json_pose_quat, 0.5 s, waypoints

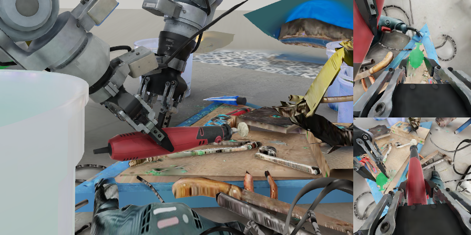R 398 -179 106, 54 39 -75, 58 -81 0, 42. L 354 -66 75, -25 -33 -91, -81 59 1, 39. Camera 513 -876 359, -13 95 -29, 99 13 0
{"right": {"position": [0.398, -0.179, 0.106], "rotation": [0.109, -0.889, -0.287, -0.339], "gripper": 0.042}, "left": {"position": [0.354, -0.066, 0.075], "rotation": [0.188, 0.443, -0.872, 0.092], "gripper": 0.039}}

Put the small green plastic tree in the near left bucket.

{"right": {"position": [0.399, -0.179, 0.106], "rotation": [0.109, -0.889, -0.288, -0.339], "gripper": 0.000}, "left": {"position": [0.354, -0.068, 0.095], "rotation": [0.186, 0.445, -0.871, 0.093], "gripper": 0.000}}
